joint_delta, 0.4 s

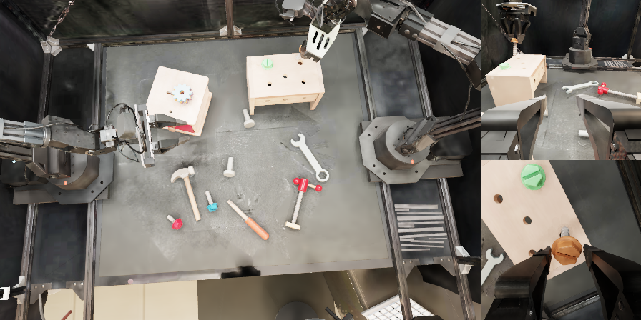R joints -44 -10 19 4 66 -19, 242 -197 197, 12 24 -96, 91 -42 1, 33. L joints 5 -23 75 -1 -45 2, 41 129 187, 11 -99 -12, -99 -11 0, 32. Camera -216 2 931, 23 -1 -97, -6 -100 0

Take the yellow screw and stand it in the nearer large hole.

R495497505499498494484 L499502499501501499501
